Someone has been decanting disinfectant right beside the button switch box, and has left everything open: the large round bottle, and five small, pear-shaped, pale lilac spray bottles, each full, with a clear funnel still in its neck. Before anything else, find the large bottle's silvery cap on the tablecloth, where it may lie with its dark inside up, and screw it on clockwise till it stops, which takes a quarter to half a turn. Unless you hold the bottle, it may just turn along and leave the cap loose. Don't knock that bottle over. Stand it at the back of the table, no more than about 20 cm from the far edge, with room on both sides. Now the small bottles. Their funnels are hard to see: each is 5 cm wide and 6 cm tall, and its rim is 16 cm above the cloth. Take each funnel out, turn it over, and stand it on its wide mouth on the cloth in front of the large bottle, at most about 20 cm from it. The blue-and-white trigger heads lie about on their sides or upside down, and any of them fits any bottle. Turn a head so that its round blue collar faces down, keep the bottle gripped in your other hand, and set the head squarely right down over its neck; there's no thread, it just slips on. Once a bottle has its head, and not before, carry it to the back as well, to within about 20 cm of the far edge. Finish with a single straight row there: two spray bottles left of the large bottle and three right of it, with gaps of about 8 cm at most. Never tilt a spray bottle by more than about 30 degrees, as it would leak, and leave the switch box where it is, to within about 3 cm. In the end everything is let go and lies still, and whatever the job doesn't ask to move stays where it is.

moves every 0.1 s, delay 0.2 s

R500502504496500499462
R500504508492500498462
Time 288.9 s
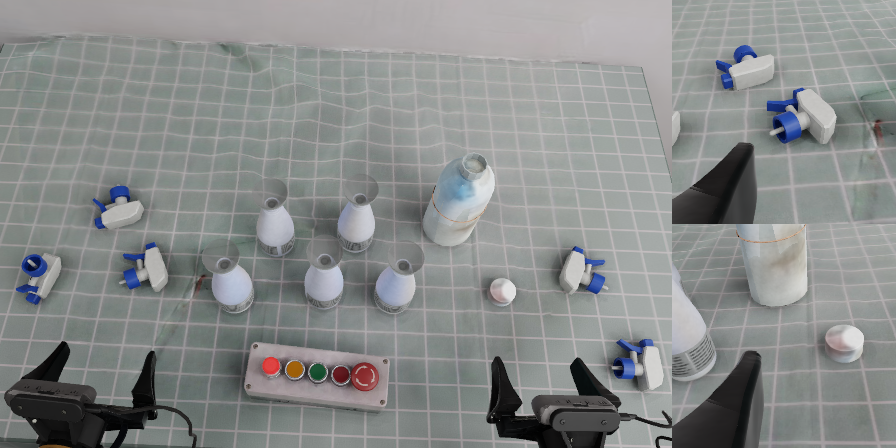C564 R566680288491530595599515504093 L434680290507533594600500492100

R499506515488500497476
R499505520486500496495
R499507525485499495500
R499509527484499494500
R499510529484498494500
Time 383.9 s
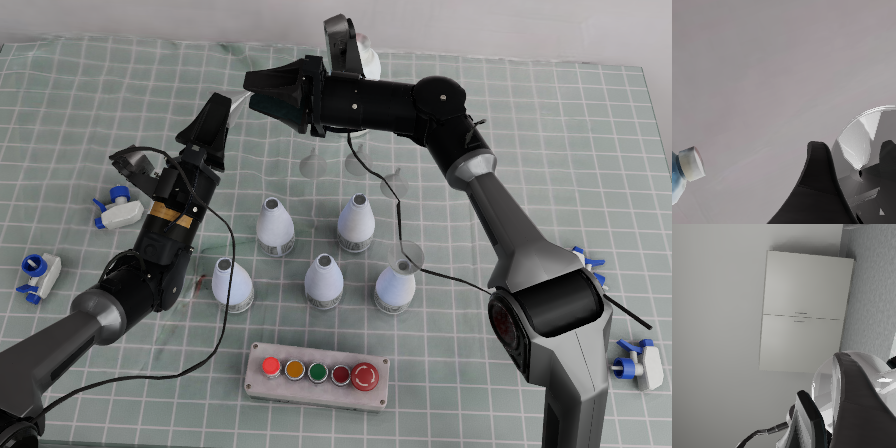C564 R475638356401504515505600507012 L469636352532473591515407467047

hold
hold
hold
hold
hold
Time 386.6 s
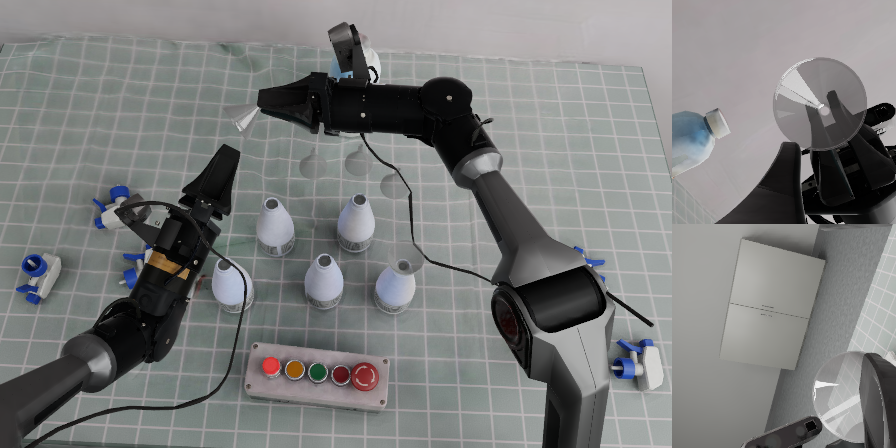C564 R481648358402515512519594529008 L474645336539477589531412464067

R517527503522493488500 L524509484505501516500
R517528503521493488500 L524510485505501517500
R517528504521493488500 L524513485504501517500
R517529504521493487500 L525515486503501517500
R517530504521492487500 L525516486503501517500
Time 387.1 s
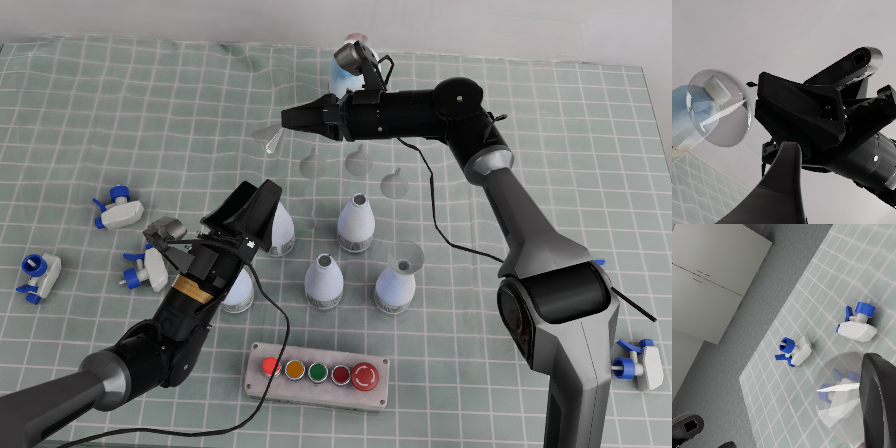C564 R487657359405528511530579553008 L483648330546480586548424456067

R518530504520492487500 L525517487503502517500
R519529505520491487500 L525517487503502517500
R519529506519491487500 L525518487503502518500
R519528506519490487500 L526518487503501518500
R520528506519490487500 L526518487503501518500
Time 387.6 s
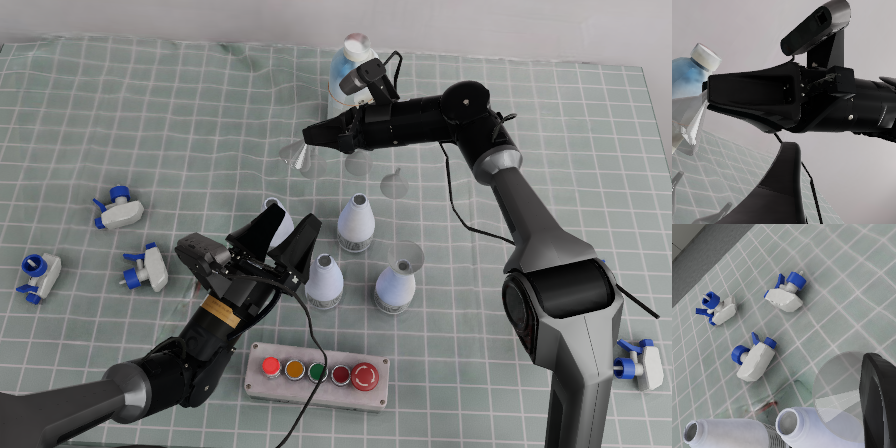C564 R494669362410543512536556575008 L493653323554485583562440449067

R520527507519489488500 L526518488503502517500
R521526507519489488500 L527516489504502517500
R521526507518488487500 L527516489504502517500
R521526507518488487500 L527516489504502517500
R521527507517487487500 L527517490503502517500
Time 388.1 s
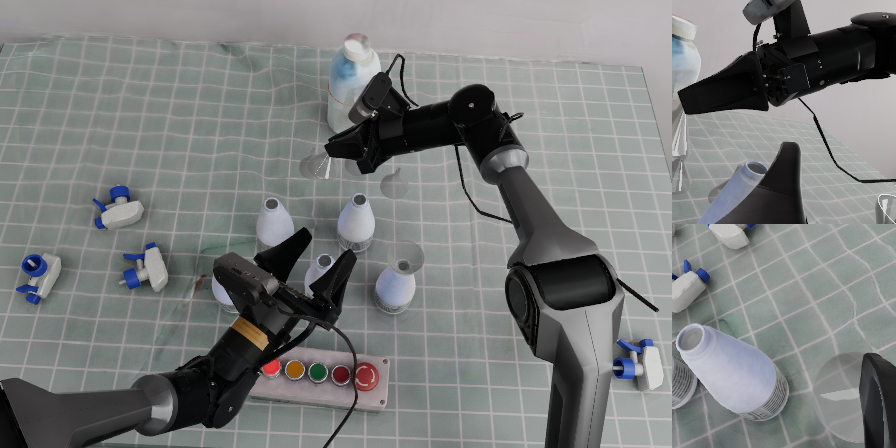C564 R503681365419557512532527591008 L504661317559495580574464443067

R520527506517486487500 L527517490503502516500
R516529501515487488500 L526516492503501515500
R511528497512488490500 L522514494503501513500
R507526496510491491500 L519512496502501511500
R504517498506494494500 L512508498501501507500
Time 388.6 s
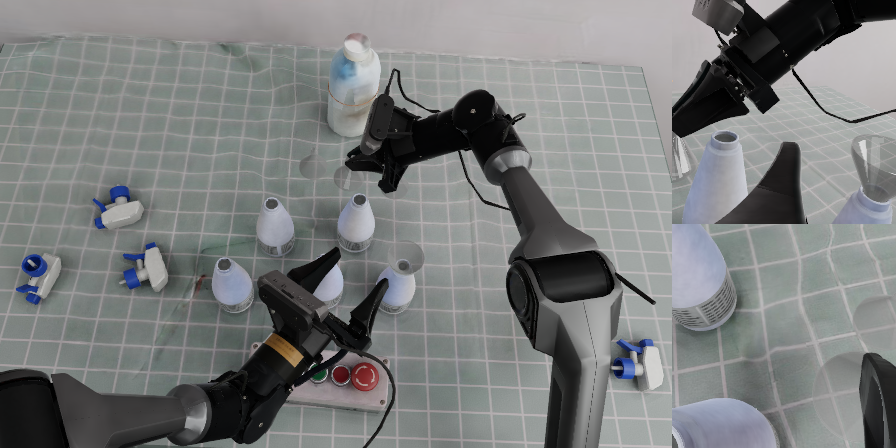C564 R509691365426567509518507598008 L513667313561502579578483440067

R503515500504497497500 L511507499501501506500
R501513500 L510506500500500505500
R500514500 L511506500500500505500
R499513501 L509506500500500504500
R498510501 L508505500500501503500
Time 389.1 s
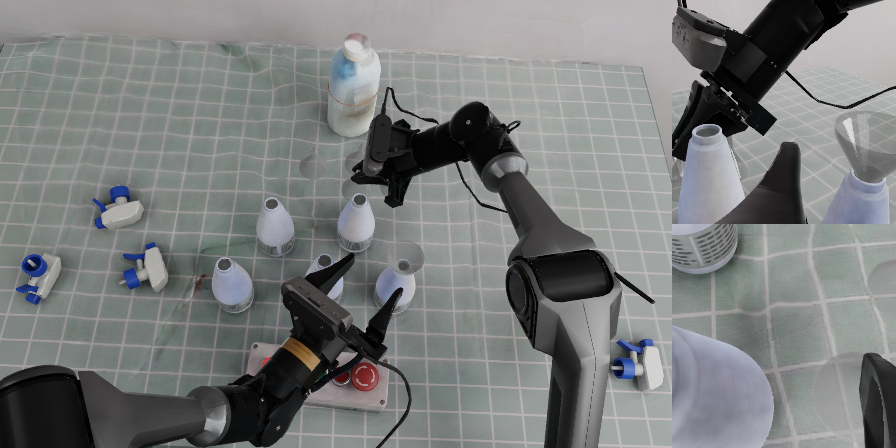C564 R511697364430571509513501599008 L517670313562506579579493439067

R498509502 L508505499500501503500
R498509501 L509504499500501503500
R498508501 L509504499500501503500
R498506501 L506503499
R498503501 L504502499
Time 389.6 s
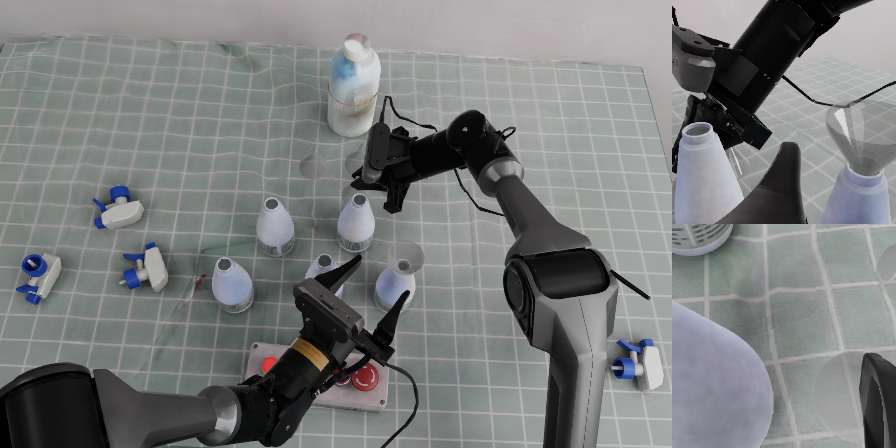C564 R511701364430571509513501599008 L519672313562507578578499438067

L503501499
L503500499
L503500499
L503500499
hold
hold
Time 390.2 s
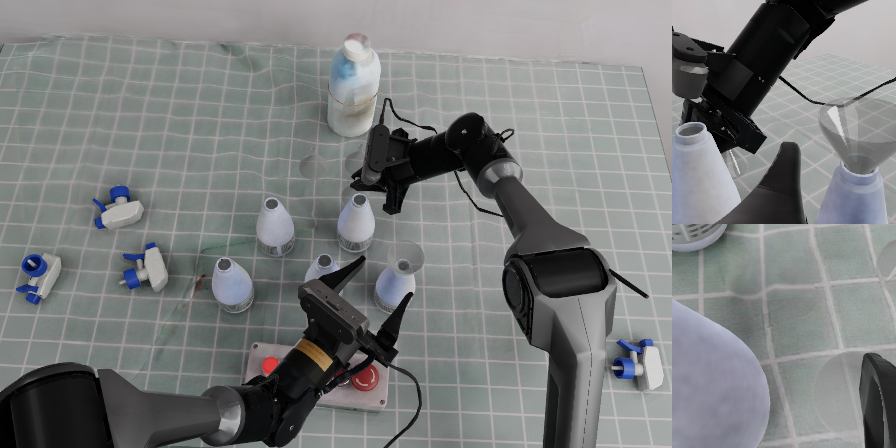C564 R511702364430571510514500599008 L520672312562508578578499438067

hold
hold
L505501508
L509501515
L510501518
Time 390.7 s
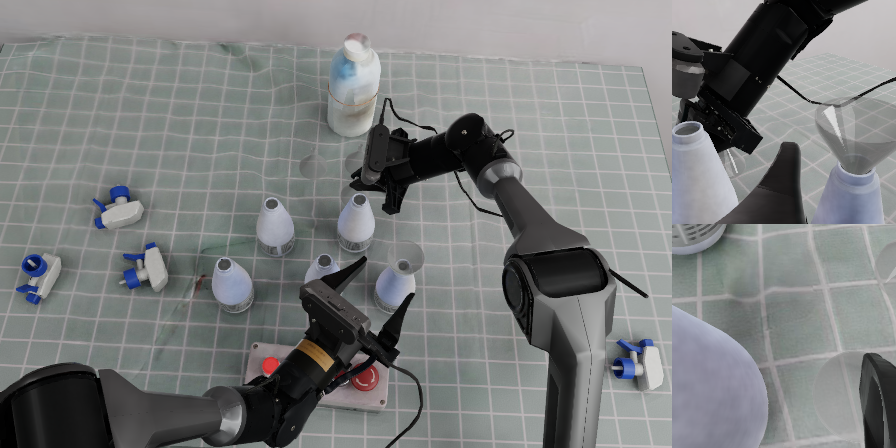C564 R511702364430570510514500599008 L521672313562508578578499438067

L507501516
L505501513
L505500511
L504500511
L504500510
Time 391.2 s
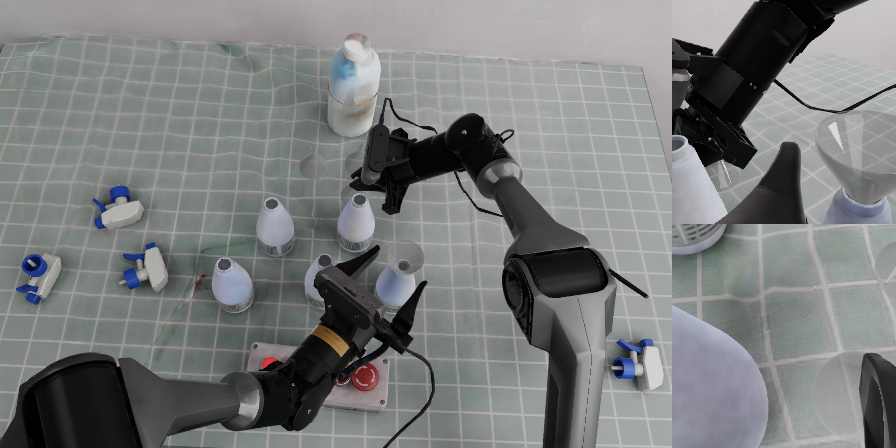C564 R511702364430570510514500599008 L525673317562509578578499438067

L503500509
L503500509
L503499509
L501499508
L500499505
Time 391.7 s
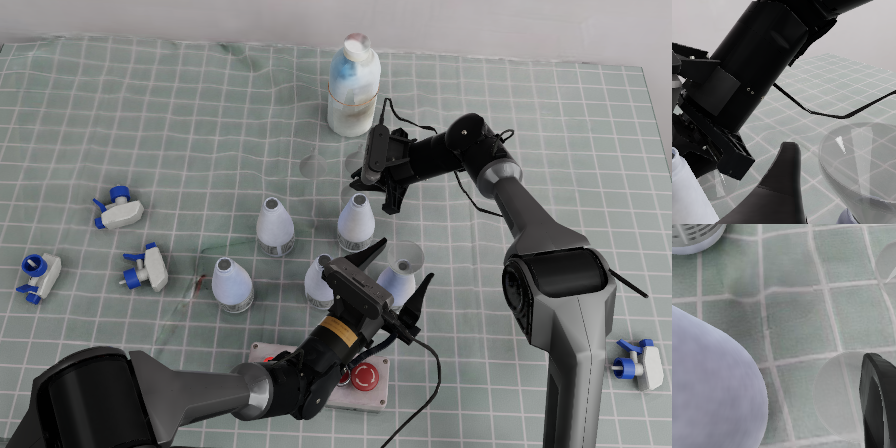C564 R511702364430570510514500599008 L528673320562509578578499438067

L499499503
L498499503
L498499503
L498499503
L499500502
L499500501500499499473
L500499501500499499473
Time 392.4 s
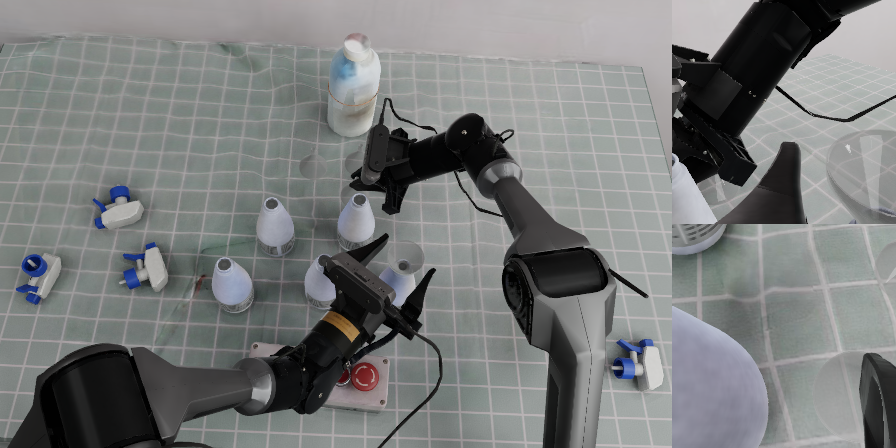C564 R511702364430570510514500599008 L528673321562509578578499438061

L499499501501499500485
L499499501501499500494
L499499501500499500494
L499499501500499500494
L499499501501500500504
hold
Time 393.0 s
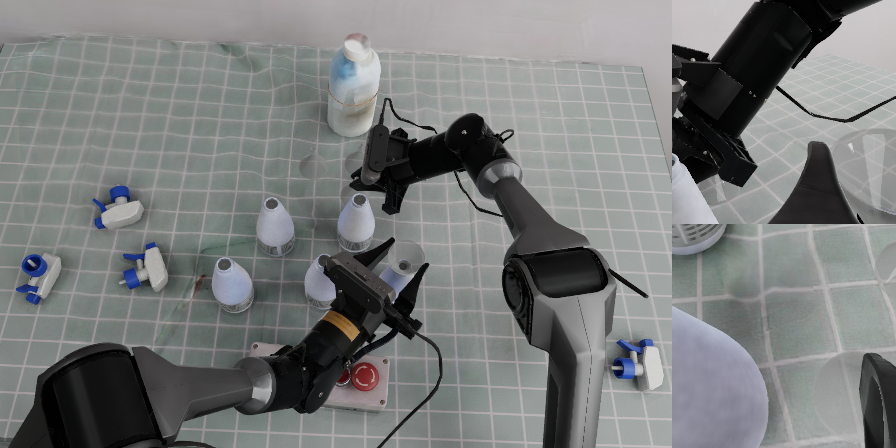C564 R511702364430570510514500599008 L528673322562509578578498438046

hold
hold
hold
R500500500500500500521 L500494499
R500500500500500500521 L500487500
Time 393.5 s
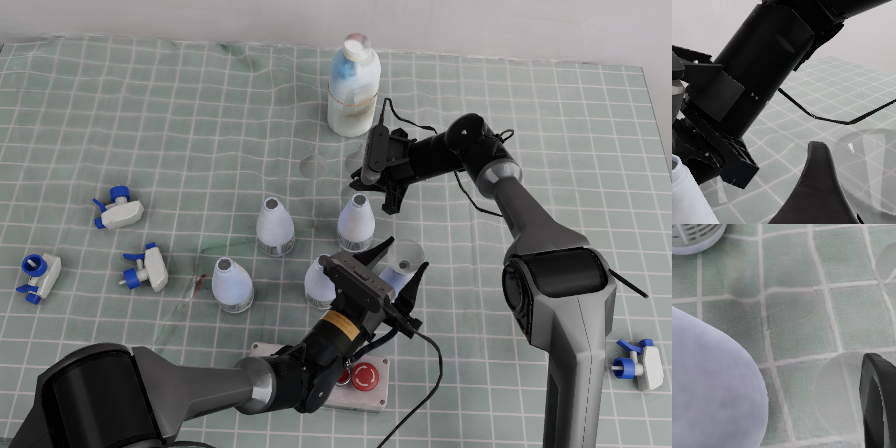C564 R511702364430570510514500599008 L528673322562508578578498438046

R501499500500500500513 L500477499
R501498501 L500468499
R505494500 L500463499
R509490500 L499463499
R515483499 L494463499494501498500
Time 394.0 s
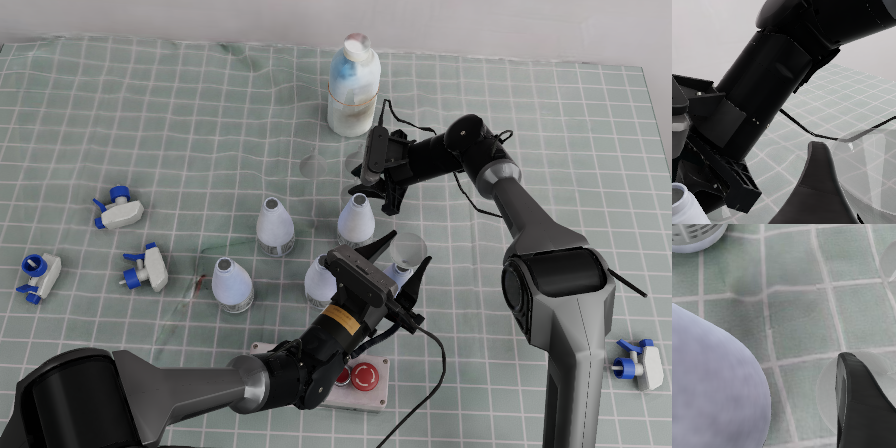C564 R511703364430570510514500599028 L528666322562508578578500438046

R520477498 L490464498490503497500
R523466499505502498518 L484466498485505495500
R523459500510503496518 L479469498481506494500
R519455497515505494510 L477472497479507493500
R515455496519506493500 L477473496478507492500
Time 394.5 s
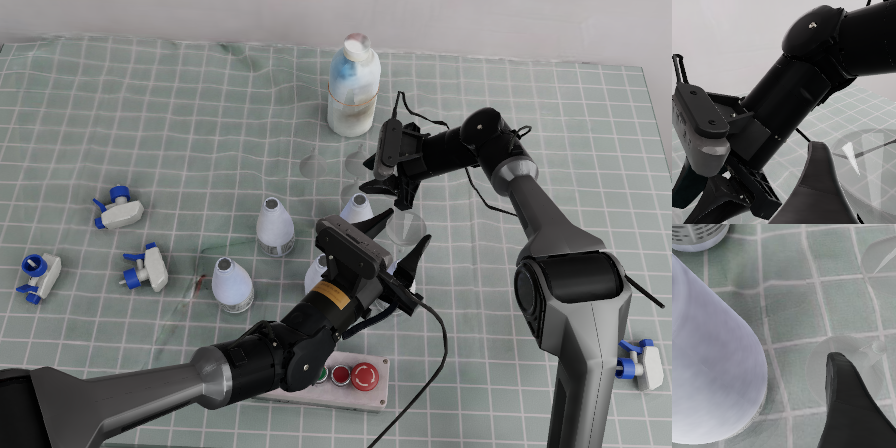C564 R516694363430571513515497599044 L523652323565516575576490436046

R512458492521507492500 L477474494477507492500
R508461487522506492500 L478475493477507492500
R504464481523506492500 L479475492477507492500
R501466479523506492500 L479475492477506492500
R500468475523506492500 L480476492477506492500
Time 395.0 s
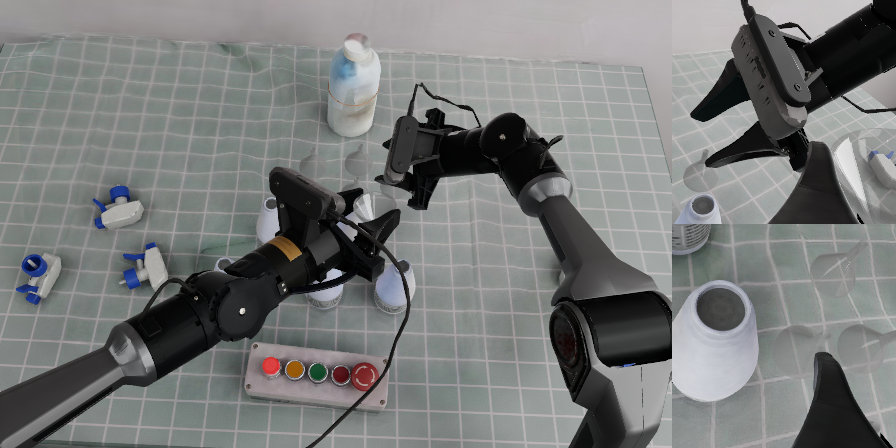C564 R520676357441570539522467592046 L512641324572532562569461439046

R499469473523505493500 L480476492477506492500
R499471471523505494500 L481477492477506493500
R499471470523505495500 L482477491476505492500
R500472469524504497500 L484479492476505492500
R501472468524502498500 L487483493475505492500
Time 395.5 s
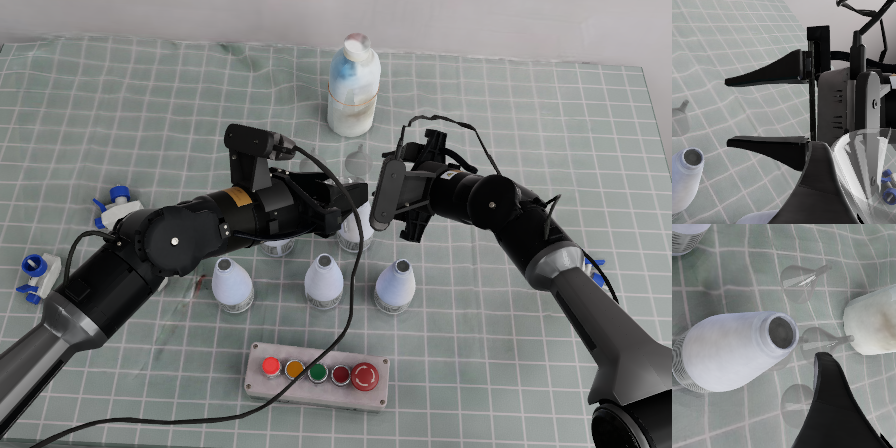C564 R518666344450561562521440577046 L503632324577542547563439452046

R502473468524501500500 L491490496475505493500
R502473468524500501500 L494495497474504493500
R504474470524498502500 L500505498474503494500
R505474470524497503500 L506513499474502494500
R506475471524495504500 L513521501474500495500
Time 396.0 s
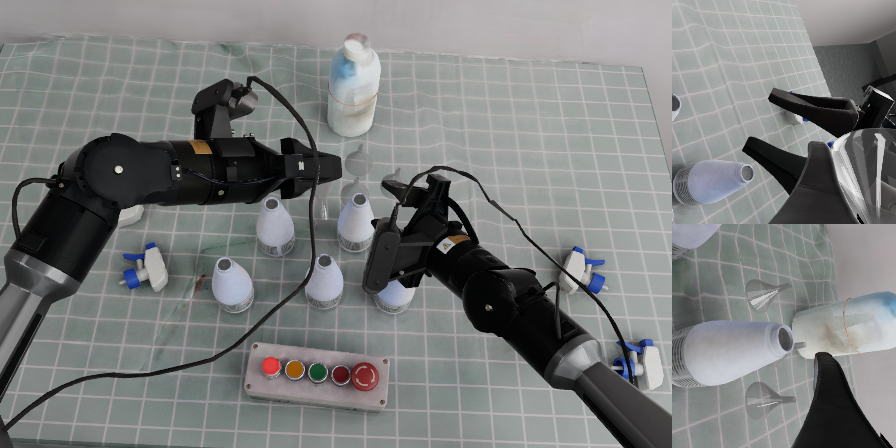C564 R517659330451543576519421558046 L499628325581549532557423472046

R505475471524493505500 L517526502475498495500
R504476471524492505500 L523529502475497494500
R503476471523492505500 L528530501476496494500
R502481481516494505500 L523521497483498495500
R502481482516494505500 L525520497485498495500
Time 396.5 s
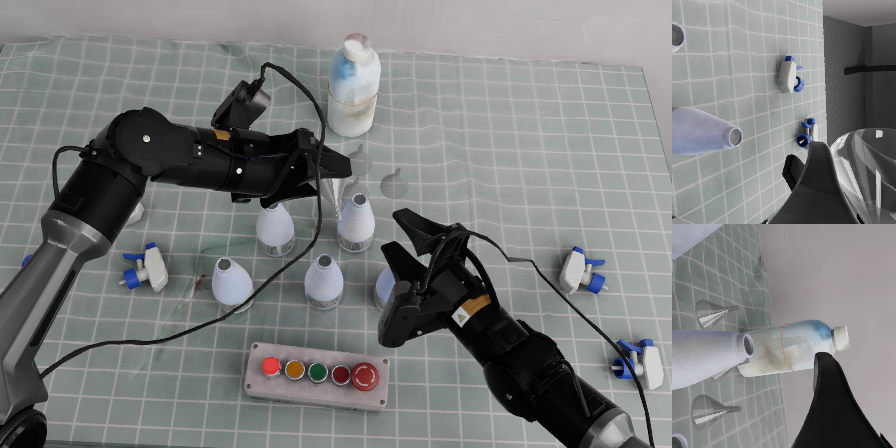C564 R520652317443517581517406531046 L505640329582553519554416504046

R502481481517493505500 L527519497486497495500
R502484484514494504500 L523515497488498496500
R498484490513495504500 L515510496492499497500
R493484496512495504500 L508504495496501498500
R490486504509496503500 L505500494498501498500
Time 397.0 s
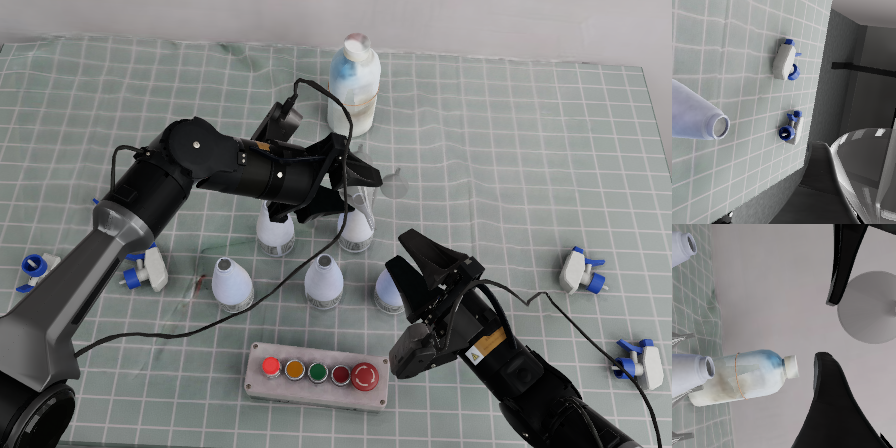C564 R519648311437502577517403517046 L512647329583553516551416518046

R488491509505498502500 L505500494498502499500
R488493511503499501500 L505501494
R490492510503500502500 L505500493
R492491509502500502500 L504500494
R493491508502500502500 L503501496
